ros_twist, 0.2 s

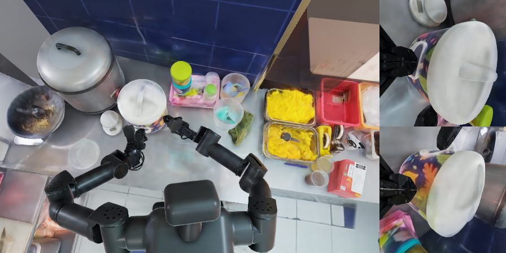R 555 111 138, 60 61 -52, 79 -53 31, 0. L 486 246 132, 72 -5 -69, 5 -99 12, 0. Camera 67 3 1452, 31 -2 -95, -3 -100 1

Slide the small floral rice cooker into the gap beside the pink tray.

right_twist: {linear: {x: 0.022, y: 0.005, z: 0.029}, angular: {x: -0.03, y: -0.18, z: 0.07}}
right_gripper: {position: 0.000}
left_twist: {linear: {x: 0.013, y: 0.015, z: 0.020}, angular: {x: 0.02, y: 0.02, z: -0.02}}
left_gripper: {position: 0.000}
